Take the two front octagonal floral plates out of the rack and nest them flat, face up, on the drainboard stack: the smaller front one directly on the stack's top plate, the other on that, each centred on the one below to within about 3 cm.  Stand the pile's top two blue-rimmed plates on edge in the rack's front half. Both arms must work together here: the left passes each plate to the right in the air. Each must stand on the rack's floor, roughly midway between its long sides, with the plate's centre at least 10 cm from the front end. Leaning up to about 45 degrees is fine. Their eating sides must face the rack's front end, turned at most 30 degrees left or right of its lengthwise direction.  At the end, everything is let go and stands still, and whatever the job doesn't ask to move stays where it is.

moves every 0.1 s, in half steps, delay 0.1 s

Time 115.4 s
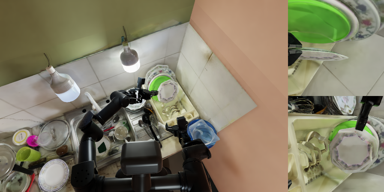C562 R546760339485558580598498519107e566755228 L520755393581544539558450435005e423719309

L488456498496486487496
L489460492497482483496
L488474479496478481496
L487480471494474478496e463546458
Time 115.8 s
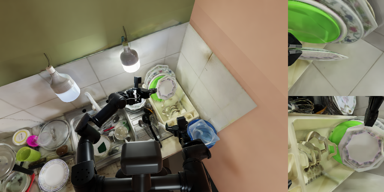C562 R546760339485558580598498519107e566755228 L517748393579538548561445444005e418723305

L487488463494472476496e467556449
L488496459494472476496
L490498455492470476496
L488496457492468476496
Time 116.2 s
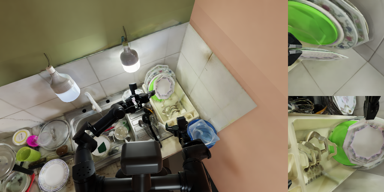C562 R546760339485558580598498519107e566755228 L514746388572530562563435457005e412732297

L488494457493470474496
L486496459493470474496
L485498460493468474496
L485500460493470474496
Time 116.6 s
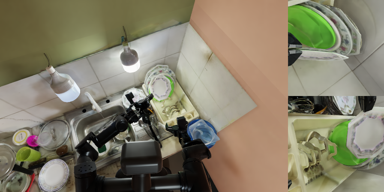C562 R546760339485558580598498519107e566755228 L509746381557523579560423478005e413745283

L483504464492470476496
L477506469494468476496
L475508471495468475496
L473516470493468474496
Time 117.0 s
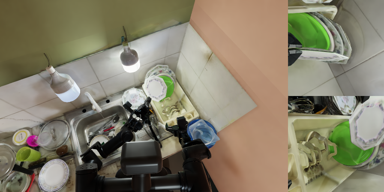C562 R546760339485558580598498519107e566755228 L504746375540518590550414494005e419753271

L470520474492468476496
L468520475492470476496
L465524479492468476496
L461528482492466476496e536510472
